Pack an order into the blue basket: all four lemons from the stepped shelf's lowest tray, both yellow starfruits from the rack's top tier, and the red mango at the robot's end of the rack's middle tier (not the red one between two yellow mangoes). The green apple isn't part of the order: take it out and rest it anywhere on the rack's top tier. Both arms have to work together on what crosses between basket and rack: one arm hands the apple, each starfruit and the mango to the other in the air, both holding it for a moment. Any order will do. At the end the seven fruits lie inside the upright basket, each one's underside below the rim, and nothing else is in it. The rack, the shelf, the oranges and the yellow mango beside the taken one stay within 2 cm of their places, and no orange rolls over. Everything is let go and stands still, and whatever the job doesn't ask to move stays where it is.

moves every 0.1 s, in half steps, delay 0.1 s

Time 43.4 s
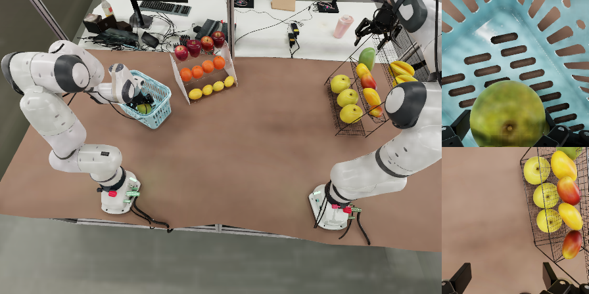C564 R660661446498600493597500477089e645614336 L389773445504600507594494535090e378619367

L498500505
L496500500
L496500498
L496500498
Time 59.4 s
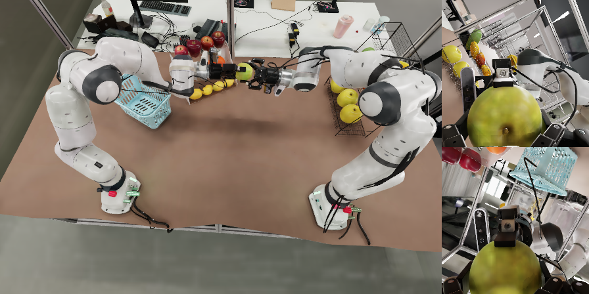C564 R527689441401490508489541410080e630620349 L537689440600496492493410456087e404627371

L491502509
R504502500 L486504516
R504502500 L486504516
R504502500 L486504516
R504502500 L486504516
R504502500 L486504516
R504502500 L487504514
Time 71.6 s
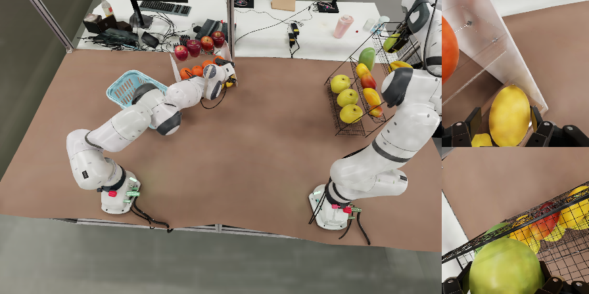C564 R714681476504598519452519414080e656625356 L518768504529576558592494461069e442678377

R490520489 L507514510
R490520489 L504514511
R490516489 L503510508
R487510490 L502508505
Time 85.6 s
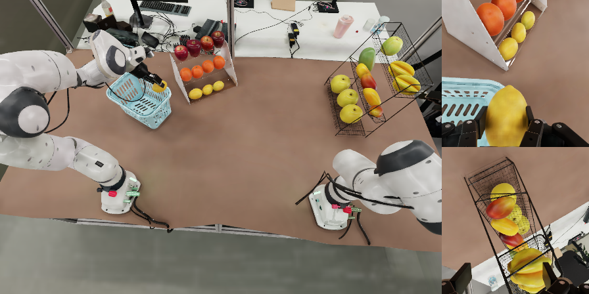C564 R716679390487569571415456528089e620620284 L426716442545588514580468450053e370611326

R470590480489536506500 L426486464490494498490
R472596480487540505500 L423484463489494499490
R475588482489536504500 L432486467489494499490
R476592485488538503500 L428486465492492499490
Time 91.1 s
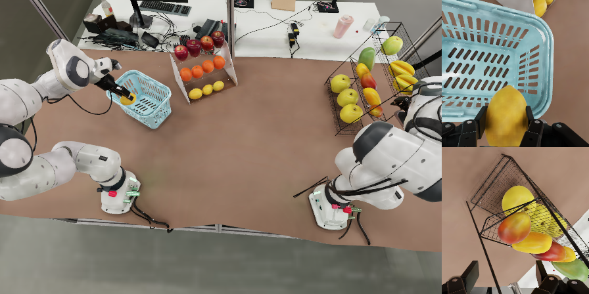C564 R713708401509577563438455564074e613618299 L391715421536593511585473455053e364617299

R502542490492502499500 L497496507
R502542490492502499500 L497496507
R502542490492502499500 L498496505
R502542490492502499500 L499496506
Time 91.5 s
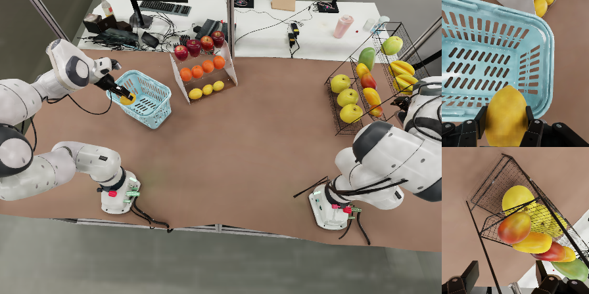C564 R713708401509577563438455564074e613618299 L390715422536593511585473455053e364617299

R502542490492502499500 L500496504
R502542490492502499500 L501498503
R502542490492502499500
R502542490492502499500
R502542490492502499500
R502542490492502499500
R502542490492502499500
R502542490492502499500
R502542490492502499500
R502542490492502499500
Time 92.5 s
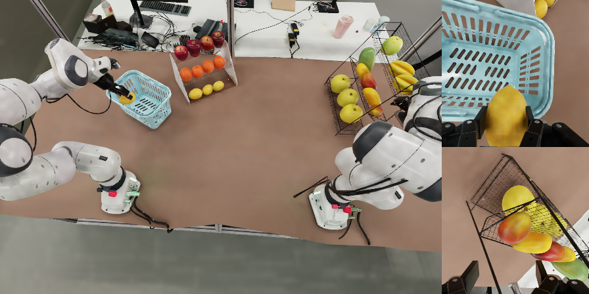C564 R713708401509577563438455564074e613618299 L390715422536593511585472455053e364617300

R500500500500500500500
hold
hold
L504500502
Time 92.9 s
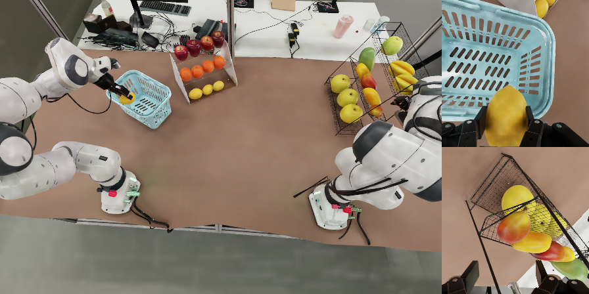C564 R713707402509577563438455564074e613618299 L390715422536593511585472456053e364617300

R500504496 L504498502
R500504496 L504498502
R500502485
R502502477
R503498469
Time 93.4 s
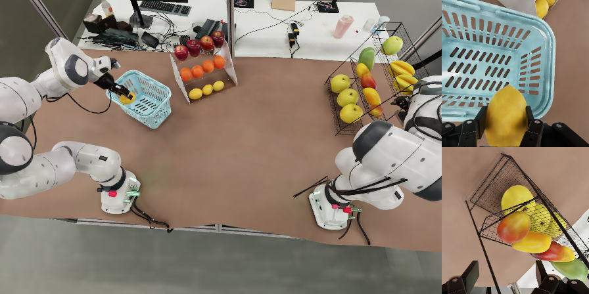C564 R713707401509577563438455564074e613618300 L390715422536593511585472456053e364617300

R502496466
R501494465
R500494462
R498494462
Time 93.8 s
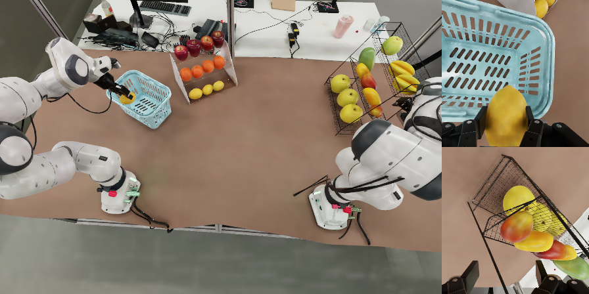C564 R714707399508577563440453565074e612618300 L390715422536593511585472456053e364617300

R497496459498496495500
R496498461498496495500e467516490
R495500467498496495500e471516491
R495502472498498495500
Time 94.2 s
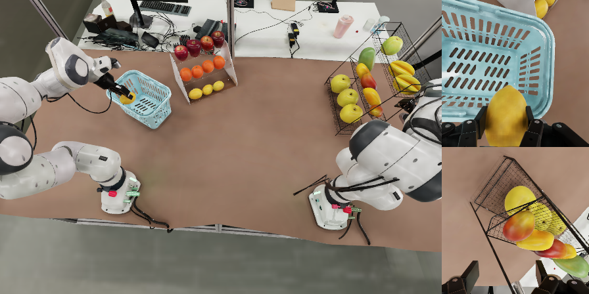C564 R715706397508577564440453564074e610618300 L390715422536593511585472456053e364617300

R493504477498498495500
R491504481498498495500
R491504481498498495500
R491504481498498495500
R492504483498498495500
R492504483498498495500
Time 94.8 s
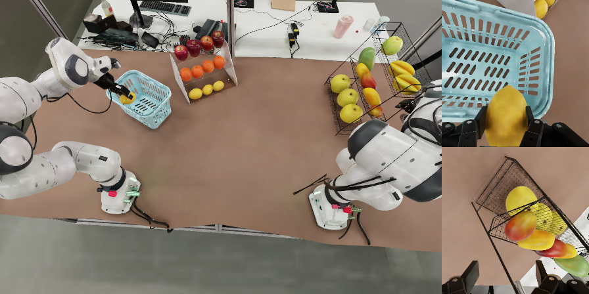C564 R715706396508576564440453564074e609619300 L390715422536593511585472456053e364617300

R494502484
R495502487
R495502487
R497502488
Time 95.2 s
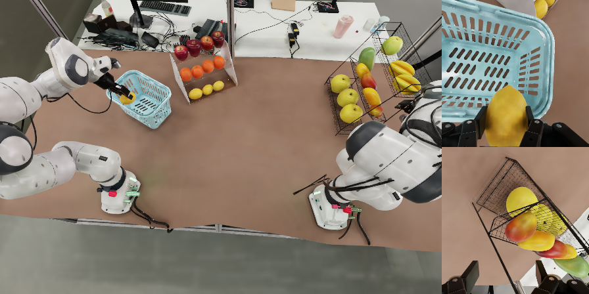C564 R714706395509576564439453564074e608619300 L390715422536593511585472456053e364617300

R497504488
R497504488
R497504488
R497502488
R497502488
R498502490
R498502490
R498502490
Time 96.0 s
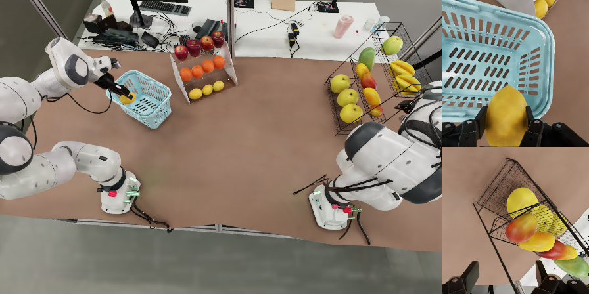C564 R714706395509576564439454564074e608620299 L390715422536593511585472456053e364617300

R500502491
R500502491
R500502491
R500502491
R500502491
R499502493
R500500496
hold
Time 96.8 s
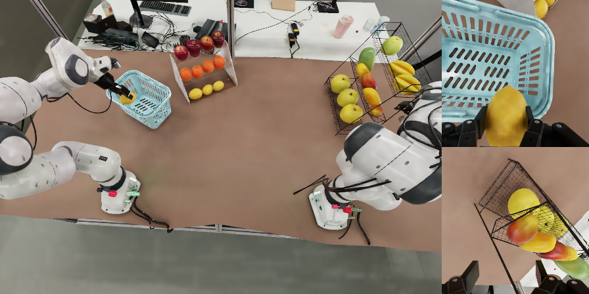C564 R714706394509577563438454564074e607620299 L390715422536593511585472456053e364617300

hold
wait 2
R500520500
R501540503
R501558507
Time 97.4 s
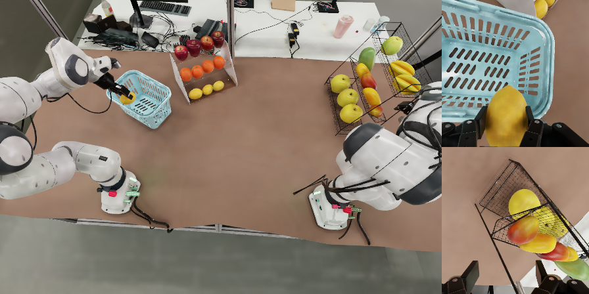C564 R714707394509577563438455564074e607620299 L390715422536593511585472456053e364617300

R504566515
R504552520
R504544530500502500500
R505534537
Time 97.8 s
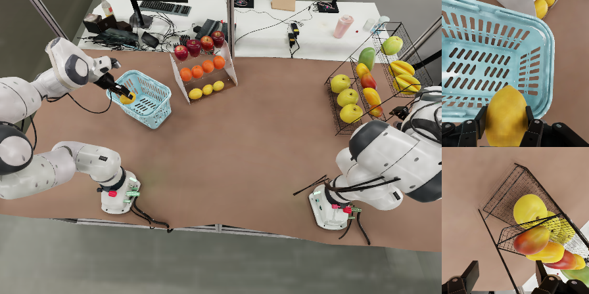C564 R713715393509577563438456564074e611618300 L390715422536593511585472456053e364617300

R504530544500502500500
R504522539
R509516539500504500500
R510508540
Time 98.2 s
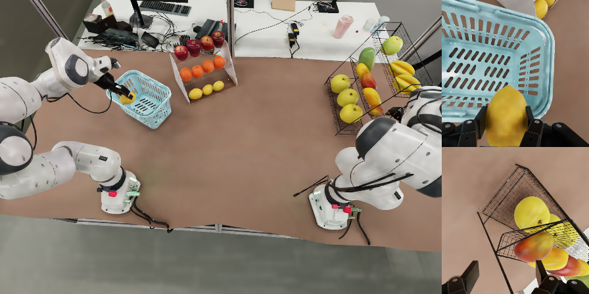C564 R713719395509578561438457565074e615616302 L390715422536593511585472456053e364617300

R510506542
R509504544501504498500
R509506544e531488529
R509506544
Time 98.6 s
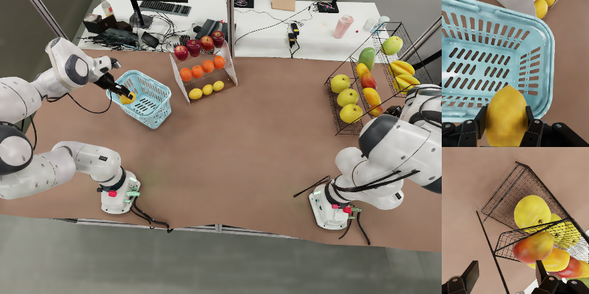C564 R713720398510579561437458565074e617615303 L390715422536593511585472456053e364617300

R509504537
R512502527
R514500522
R513500519
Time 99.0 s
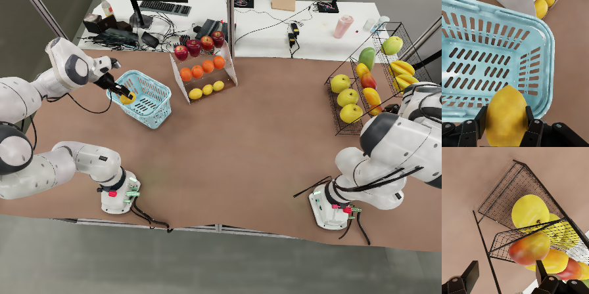C564 R712721401510579560437458565074e618615305 L390715422536593511585472456053e364617300

R513498519
R513498519
R513498519
R513500519
R513500519
R510500516
R509500513
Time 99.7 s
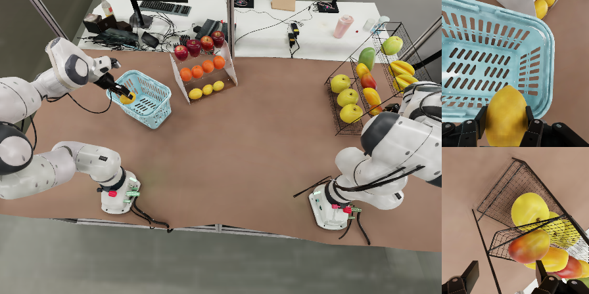C564 R713721401511579561438458566074e619615305 L390715422536593511585472456053e364617300

R508500512
R508500512
R508500512
R508500512
R508500512
R508500512
R507500510
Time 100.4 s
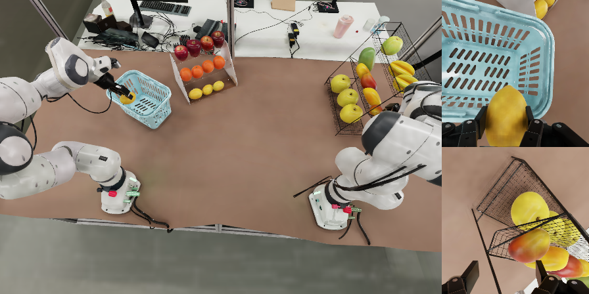C564 R713721402511579561438458566074e619614306 L390715422536593511585472456053e364617300

R506500507
R502500505
hold
hold
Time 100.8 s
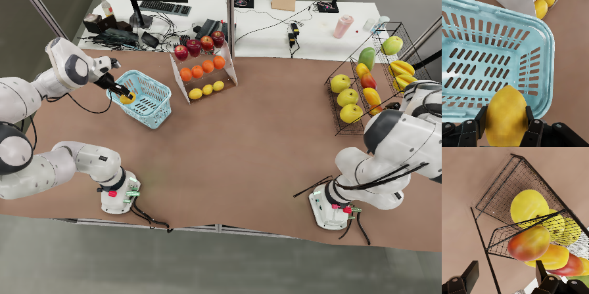C564 R714721403511579561438457566074e620614307 L390715422536593511585472456053e364617301

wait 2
R495506511 L517520516
R492512523498498499500 L533536535
R490514526 L536544536
R490514531 L543560546
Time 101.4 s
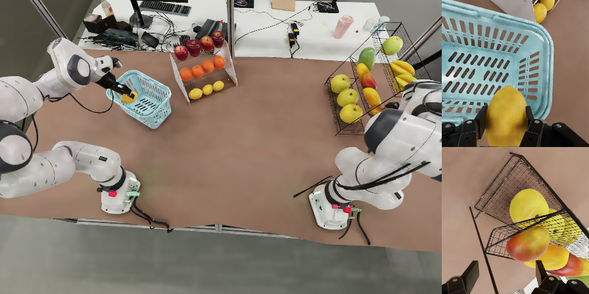C564 R713722404511579561438458566074e621614308 L393716425537592513585472456053e364616303

R492514532 L545566551
R492514532 L550570560496502505490
R494512524 L537554550496502505490
R496510523 L539554555496502505490
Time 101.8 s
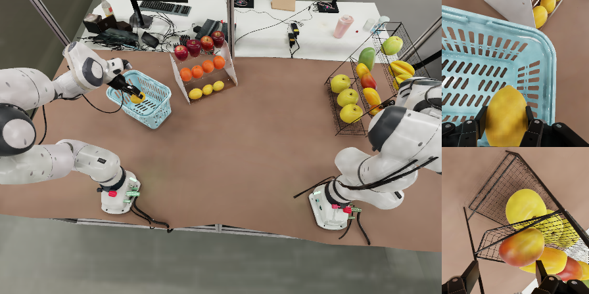C564 R712724408511579560438458566074e624613310 L400724430537592513585472456053e365613314

R496508523 L541554560
R497508527 L549560566
R496506523 L540552553
R496508523 L534564551495502502490
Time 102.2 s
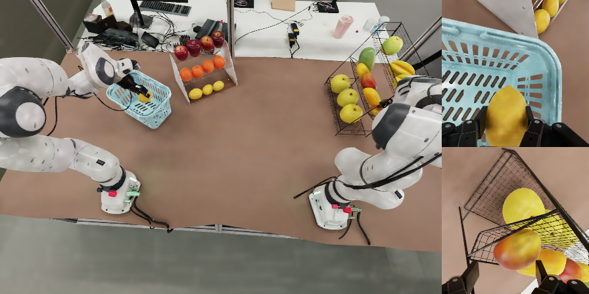C564 R712725411511579560438458566074e627612312 L406730437537592512585472456053e368611326

R496508523 L532576550
R496508523 L530584549
R497510521 L522598539
R498512519 L512608527
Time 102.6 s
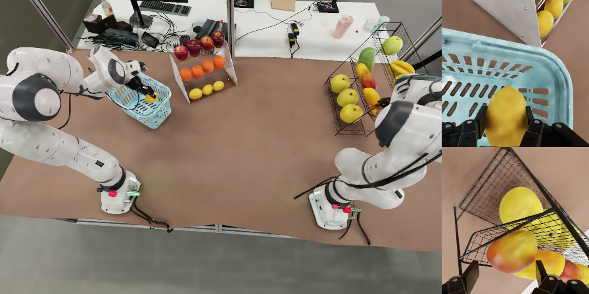C564 R711726414511579560438458566074e629612314 L411739443538592512585471456053e374611339

R499514517 L504612520
R500510513 L502586514
R501510512 L500578513
R502508510 L505570513
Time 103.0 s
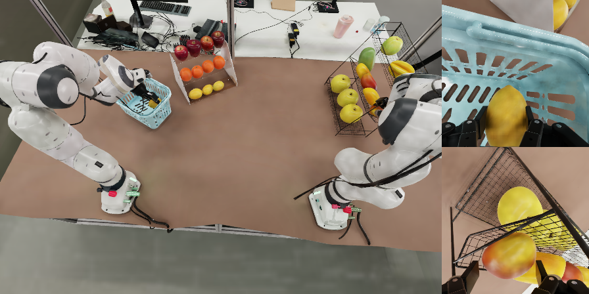C564 R711728416511579560438458566074e632612316 L411753444537592511585471456053e380613350

R500508509 L506566511
R499506508 L507562510
R499504508 L505556509
R499502508 L505544509
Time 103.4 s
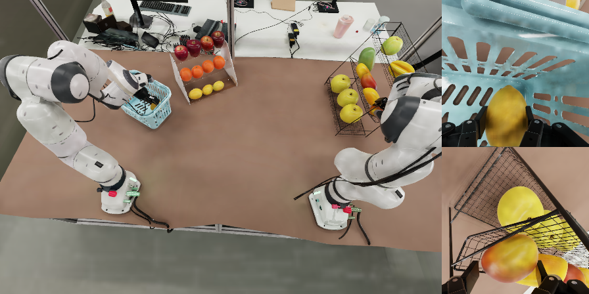C564 R711730417511579560438458566074e634611317 L411760444537592511585471456053e384615357

R499502506 L505538509
R499504506 L506532507
R499504506 L504530506
R499506506 L504532506
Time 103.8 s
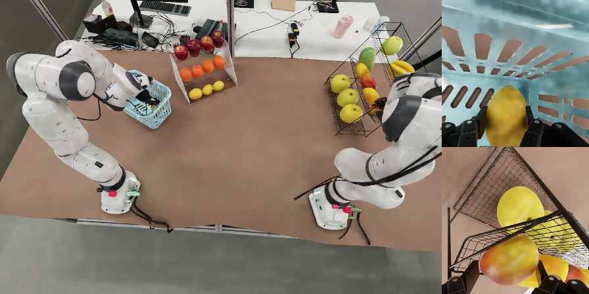C564 R711731417511579560438458566074e635611318 L411765445536593511585472456053e386617361

R500504509 L502532505
R500504509 L502530505
R499502506 L502524505
R500500504 L502520505
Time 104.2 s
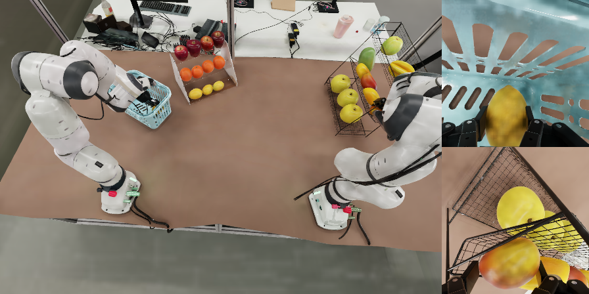C564 R711732418511579560438458566074e636611319 L411767445536593511585472456053e387618363

L504514506
R498496504 L505512504
R499496502 L503512503
R499496502 L503512503
R499496502 L503512503
R499496502 L503512503
R499496502 L503512503
R499496502 L503512503
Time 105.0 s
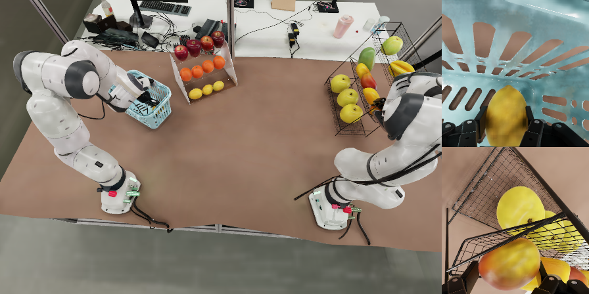C564 R711732418511579560438458566074e636611319 L411768445536593511585472456053e388619364

L503512503
L501508503
L502504501
hold
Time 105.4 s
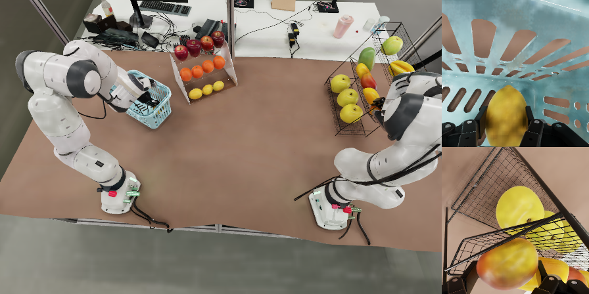C564 R711732418511579560438458566074e636611319 L412769445536593510585471456053e388619365

hold
hold
hold
hold
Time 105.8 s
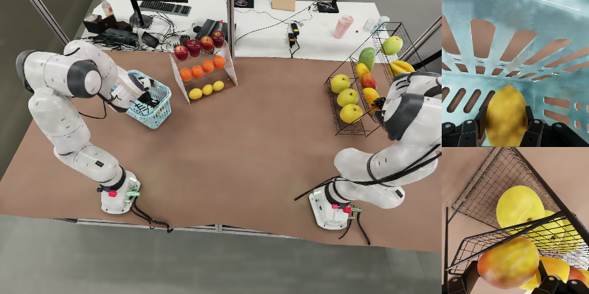C564 R711732418511579560438458566074e636611319 L412770445536593510585471456053e388619365

hold
R500500500500498500460 L500500500500500500516
R500500500500498500460 L500500500500500500516
R500500500500498500460 L500500500500500500516
R499502497500498500460 L500500500500500500510
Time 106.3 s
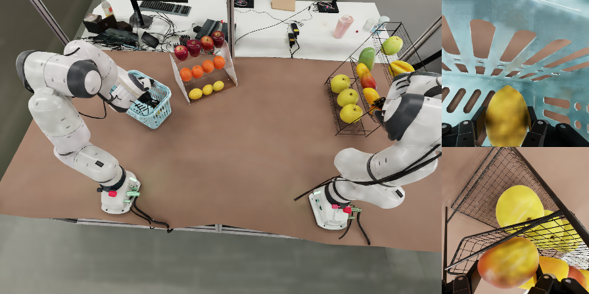C564 R711731419511579560438458566066e636611319 L412769446536593510585471456068e388619365

R498502499500500500460
R498502499500500500460
hold
hold
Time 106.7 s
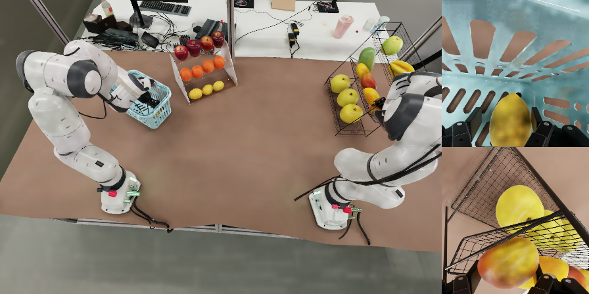C564 R711731419511579560438458566066e636611319 L412769446536593510585471456069e388619365

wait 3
R501488487 L498476499
R503474475 L500452500
R502462457 L499424497
R498454442 L498398495
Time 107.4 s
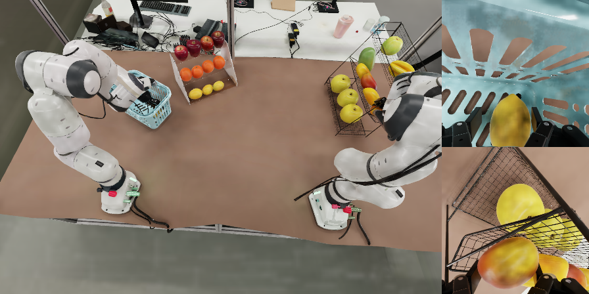C564 R712730418512579561437458566066e635611318 L412768447536593510585472455069e387619364

R491464448 L500412487
R487456432 L500404476
R481452421 L500398467495498498500
R479428407498500505490 L500386467494498499500
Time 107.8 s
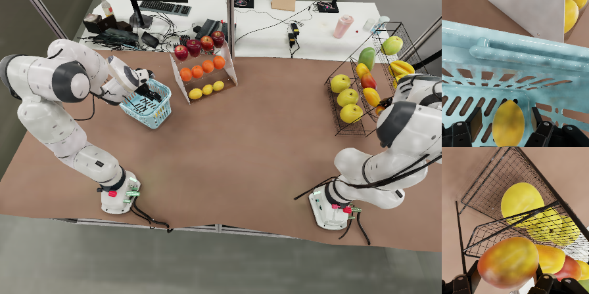C564 R713723412512578561436458565066e626613310 L412754450535593512585474454069e382615354

R475406396 L500374467495498498500
R473398395 L495382467495498498500
R470400396 L493394466494496499500
R474438418495504502490 L492430465494496499500
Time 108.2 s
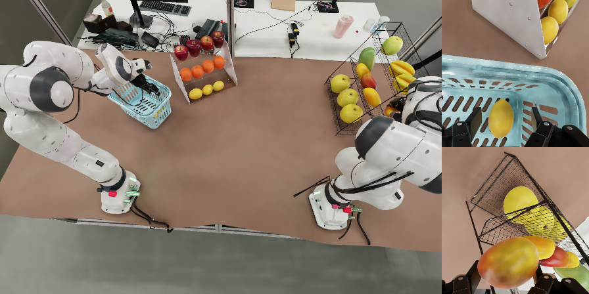C564 R712710402510577563436457563066e613617302 L413739450536592512584473453069e377612345

R476474441492504503490 L493462468493496501500
R481504459491504505490 L494486471493498501500
R487518470491504505490 L494500471492498503500
R494520475490504507490 L493502473492498503500
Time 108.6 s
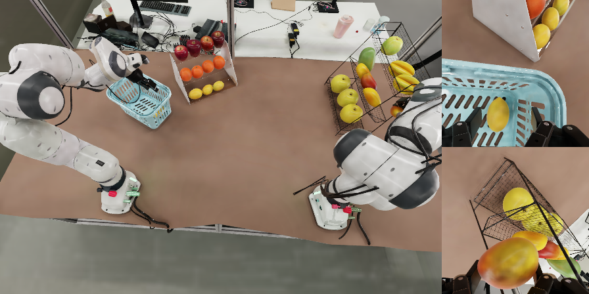C564 R710702396511576564435457563066e602623297 L413732449537592513584472454069e374611339

R496518476491504505490e484506515 L494502475492498503500
R497516479491504505490e484506515 L494500475492498503500
R497516479491504505490 L493500477492498503500
R494516480491504505490 L493500477492498503500
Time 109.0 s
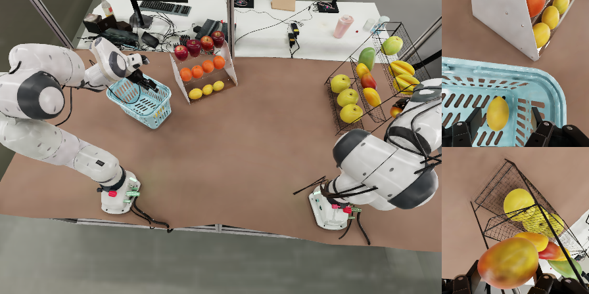C564 R710702396511576564435457563066e602623297 L413732448537592512584472454069e374611339

R494516480491504505490 L493500477492498503500
R494514480491504505490 L493498477494498504500
R496514480491504505490 L492498479494498504500
R496514480491504505490 L495496482
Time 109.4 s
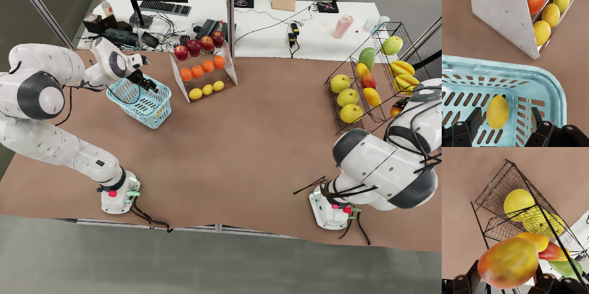C564 R710703396511577563436457563066e602623297 L412732448537592511584472454069e374611339

R496514480491504505490 L497496483
R493514481491504505490 L497496483
R493514481491504505490 L497496483
R497512483494504504490 L498496486
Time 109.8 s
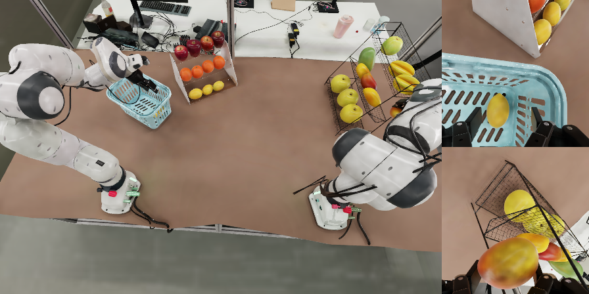C564 R710703395511577563436457564066e601624298 L412733447536593510585473455069e374611338

R497510483494502504490 L498496490
R496510485495502502490 L499498493
R496510485495502502490 L497498497
R496508485495502502490
